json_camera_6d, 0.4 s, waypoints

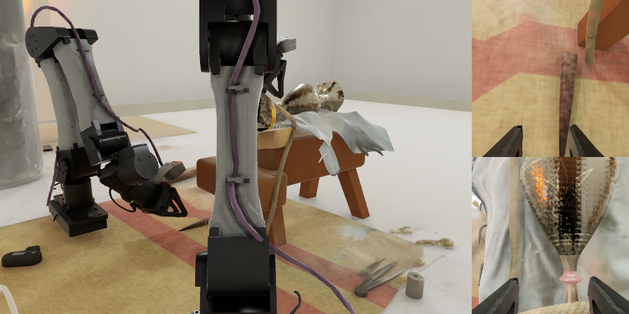R 74 -143 828, 43 63 64, 65 27 -71, 45. L -134 126 887, 65 51 57, 66 -1 -75, 29. Camera 388, 0 -97 -25
{"right": {"position": [0.074, -0.143, 0.828], "rotation": [0.626, -0.723, 0.292, 0.648, 0.274, -0.711], "gripper": 0.045}, "left": {"position": [-0.134, 0.126, 0.887], "rotation": [0.378, -0.859, 0.345, 0.662, -0.010, -0.749], "gripper": 0.029}}

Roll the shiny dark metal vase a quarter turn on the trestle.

{"right": {"position": [0.091, -0.122, 0.835], "rotation": [0.601, -0.699, 0.387, 0.642, 0.135, -0.754], "gripper": 0.045}, "left": {"position": [-0.113, 0.141, 0.886], "rotation": [0.375, -0.846, 0.378, 0.638, -0.061, -0.768], "gripper": 0.028}}
